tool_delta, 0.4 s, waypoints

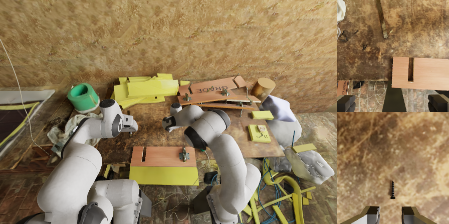R 52 1049 658, 1 100 -1, 66 0 75, 24. L -291 763 437, -1 100 2, 100 1 4, 78. Camera 1091, -1 79 62, 100 1 0

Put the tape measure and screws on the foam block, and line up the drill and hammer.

R507502522500502498501
